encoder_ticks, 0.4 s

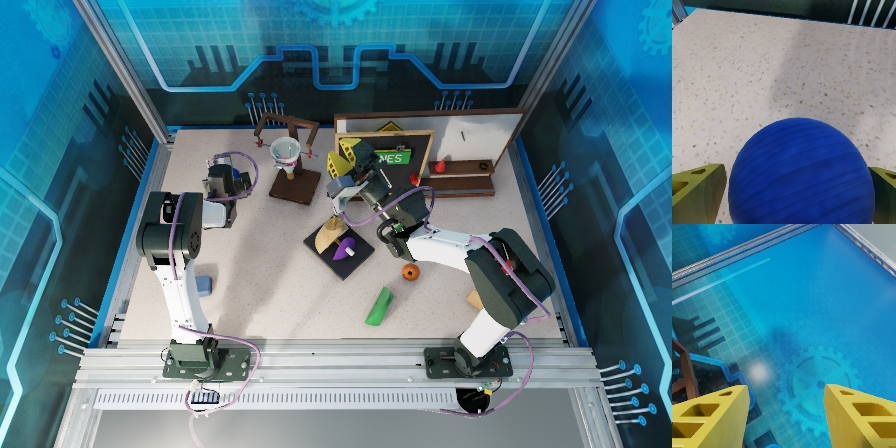R joints 36 94 48 71 -8 -66, 366 -9 355, 64 65 41, -1 -52 85, 41. L joints 1 121 58 32 -12 -8, 525 322 46, 85 18 -49, 21 -98 0, 75. Camera -158 -4 961, 50 0 -87, -1 -100 -1
2454,3122,2595,2858,1956,1297,41,2055,3426,2709,2417,1906,1960,75

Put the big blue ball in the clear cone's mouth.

2454,3122,2595,2858,1956,1297,42,2055,3425,2709,2411,1909,1966,61
